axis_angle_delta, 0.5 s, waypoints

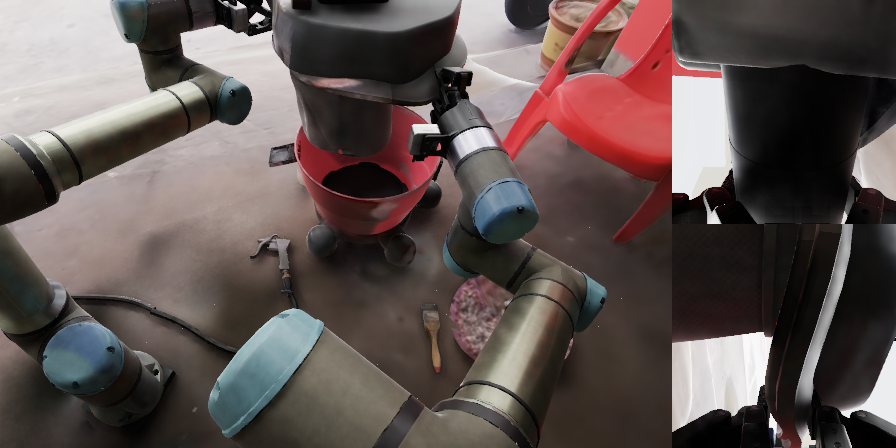R 575 -142 527, 87 49 -3, 5 -3 100, 30. L 694 193 569, 85 -52 -13, -13 4 -99, 74. Camera -73 -208 975, 55 21 -81, 36 -93 0

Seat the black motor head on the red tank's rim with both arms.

right position: 0.5 -0.8 -0.4; rotation: -0.35 -0.81 -0.46 1.2; gripper: 0.0
left position: 0.5 -0.8 -0.2; rotation: -0.38 -0.86 -0.35 1.6; gripper: 3.3
